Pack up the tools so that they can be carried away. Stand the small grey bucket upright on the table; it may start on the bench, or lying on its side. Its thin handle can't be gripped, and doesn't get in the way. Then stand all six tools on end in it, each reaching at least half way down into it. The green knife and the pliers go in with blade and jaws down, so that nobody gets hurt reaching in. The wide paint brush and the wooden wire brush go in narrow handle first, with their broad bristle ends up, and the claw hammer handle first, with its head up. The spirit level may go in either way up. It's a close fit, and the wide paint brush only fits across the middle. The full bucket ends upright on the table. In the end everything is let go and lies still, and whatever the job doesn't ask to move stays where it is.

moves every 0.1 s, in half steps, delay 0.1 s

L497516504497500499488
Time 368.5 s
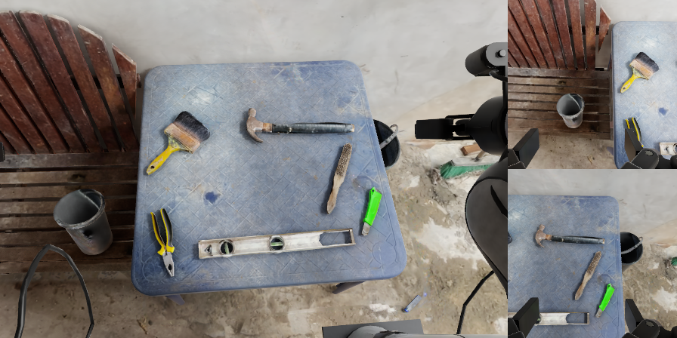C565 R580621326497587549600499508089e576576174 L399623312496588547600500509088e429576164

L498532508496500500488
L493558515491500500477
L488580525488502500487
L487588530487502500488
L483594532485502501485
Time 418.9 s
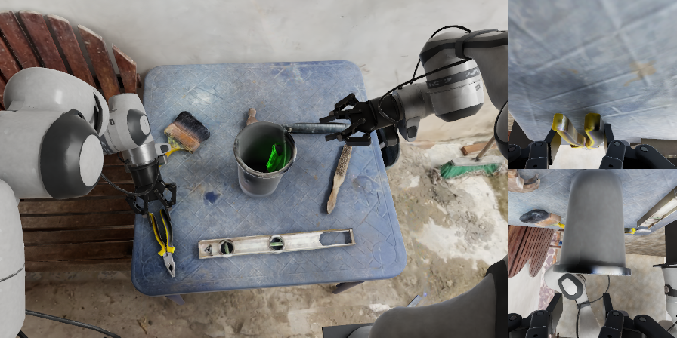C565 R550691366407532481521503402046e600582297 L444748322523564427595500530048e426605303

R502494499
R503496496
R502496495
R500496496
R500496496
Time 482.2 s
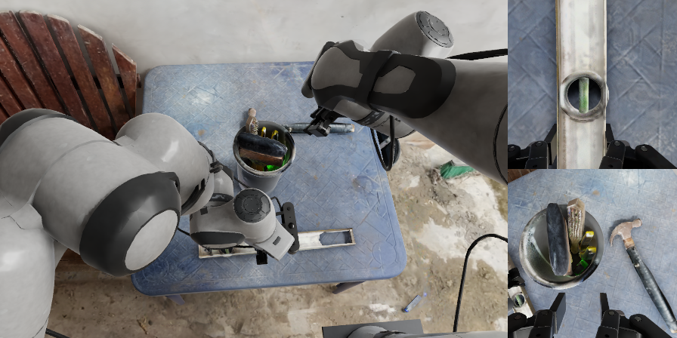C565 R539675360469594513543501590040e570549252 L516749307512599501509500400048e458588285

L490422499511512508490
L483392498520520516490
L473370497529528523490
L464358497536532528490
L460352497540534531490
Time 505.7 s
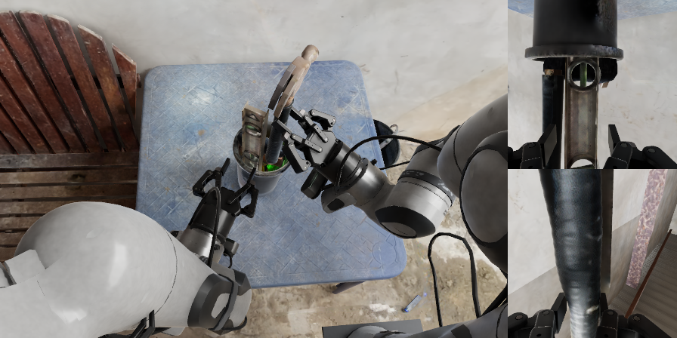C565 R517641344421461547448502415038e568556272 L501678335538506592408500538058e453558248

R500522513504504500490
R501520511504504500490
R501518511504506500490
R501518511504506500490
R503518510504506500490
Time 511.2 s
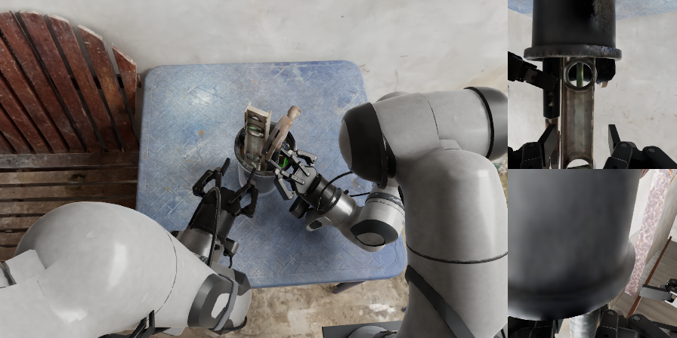C565 R518689348422460548446505416038e561602312 L501678335538506592408500538058e453558248

hold
hold
hold
hold
R500500500498500501514
R500498500498502501512
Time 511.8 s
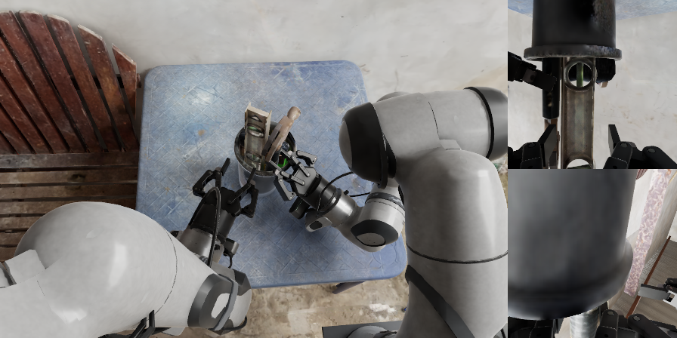C565 R518689347422460548446505416038e561602312 L501678335538506592408500538058e453558248

R500500500498502501512
R500506500499500498507
R511516494
R521520488
R543526474
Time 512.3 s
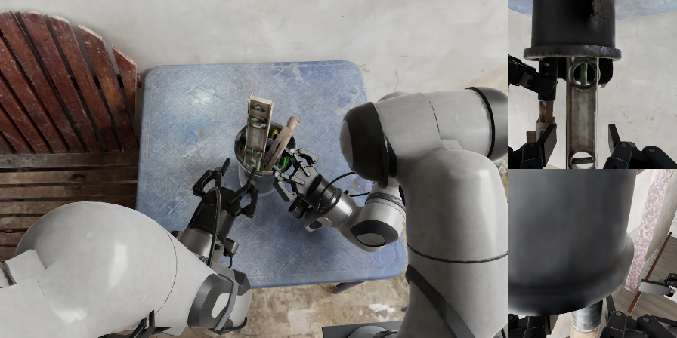C565 R518687347423458547446504416050e561602312 L501678335538506592408500538058e453558248

R566534462
R560534465
R567536464
R561534462
R557532462
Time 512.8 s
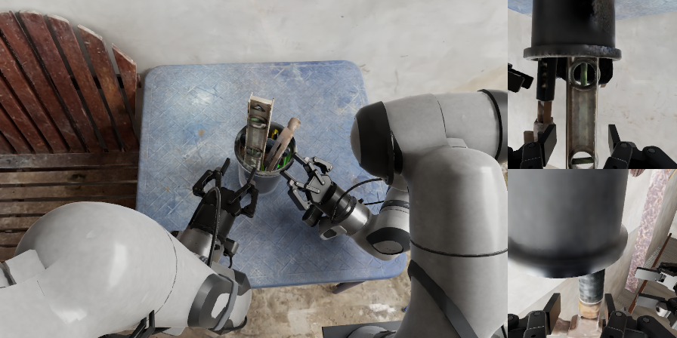C565 R528689342422459548446503416050e566604313 L501678335538506592408500538058e453558248

R550530466
R535526476
R528524480
R524520482
R523520483
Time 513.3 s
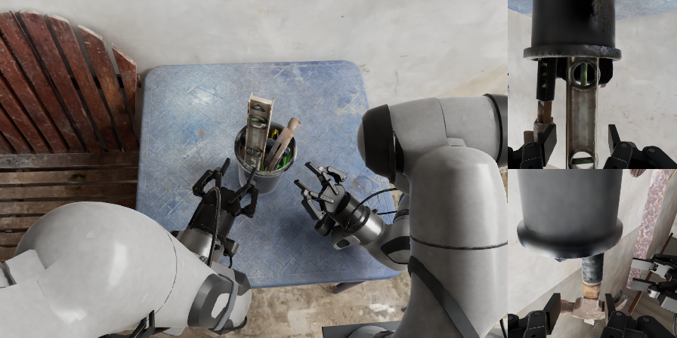C565 R536690337423459549445503416050e570608315 L501678335538506592408500538058e453558248

R524520485
R522520486
R522520486
R522520486
R519520489
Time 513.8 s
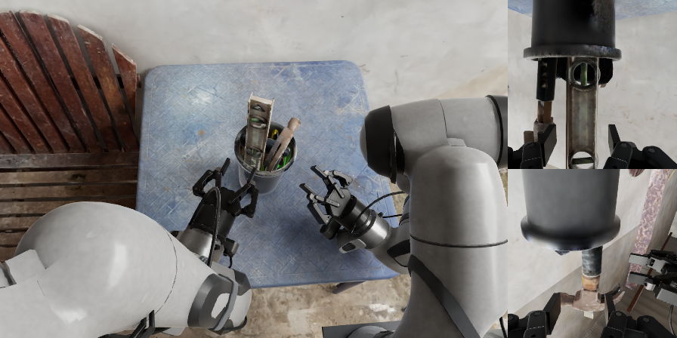C565 R539690334423459549446503416050e571609315 L501678335538506592408500538058e453558248

R514520492
R511520494
R507520496
R504520495
R504518498
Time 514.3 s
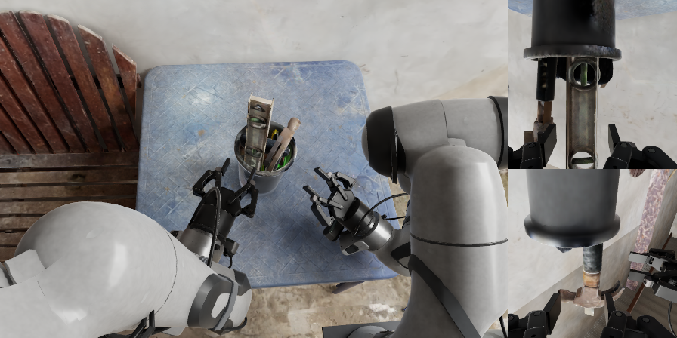C565 R541691334423459549445503416050e572610315 L501678335538506592408500538058e453558248

R501514497
R499510498
R496504497
R495500498
R496498500
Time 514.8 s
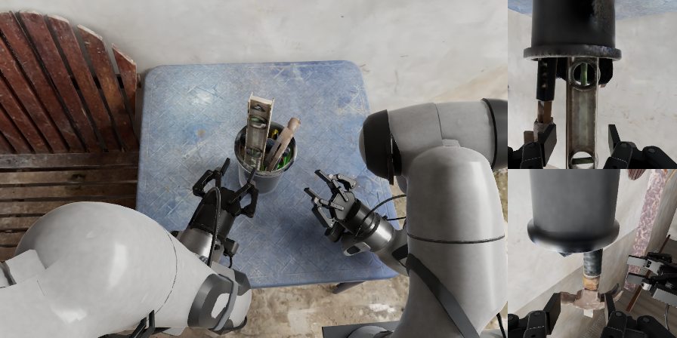C565 R541693333422460548446504416050e572613316 L501678335538506592408500538058e453558248

R497496499
R500498500
R501498502
hold
hold
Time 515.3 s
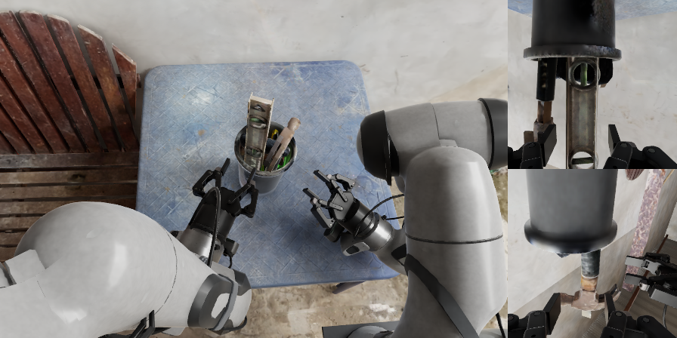C565 R541693333421460547447505415050e571613316 L501678335538506592408500538058e453558248

hold
hold
hold
hold
hold
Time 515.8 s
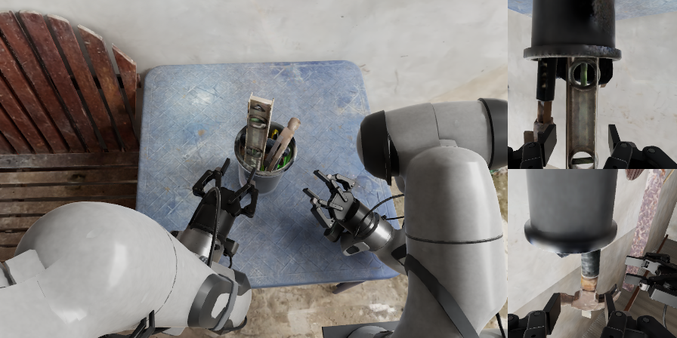C565 R541693333421460547447505415050e571613316 L501678335538506592408500538058e453558248

hold
hold
hold
hold
hold
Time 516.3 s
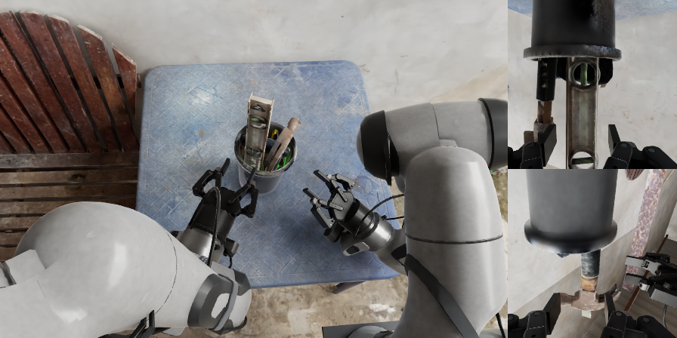C565 R541693333421460547447505415050e571613316 L501678335538506592408500538058e453558248

done
